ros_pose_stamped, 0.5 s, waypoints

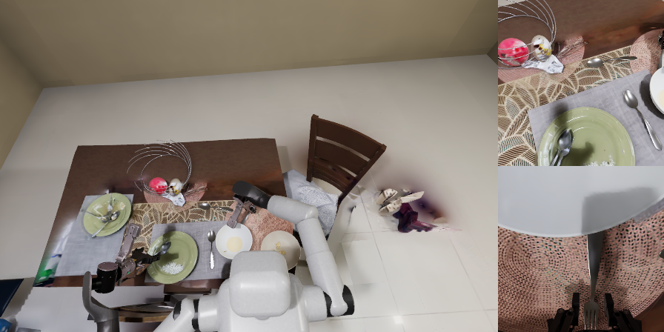R 506 9 61, 11 -9 -99, 61 79 0, 28. L 255 438 281, 53 -21 -82, -36 -93 1, 71. Camera -82 22 1373, 55 -2 -83, -8 -100 -3
right_pose: {position: {x: 0.5058, y: 0.0090, z: 0.0613}, orientation: {x: 0.323, y: 0.944, z: -0.025, w: 0.067}}
right_gripper: {position: 0.0279}
left_pose: {position: {x: 0.2550, y: 0.4378, z: 0.2813}, orientation: {x: 0.938, y: -0.174, z: 0.293, w: 0.057}}
left_gripper: {position: 0.0706}

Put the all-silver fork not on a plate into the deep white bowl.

right_pose: {position: {x: 0.5120, y: 0.0086, z: 0.0212}, orientation: {x: 0.324, y: 0.943, z: -0.025, w: 0.067}}
right_gripper: {position: 0.0282}
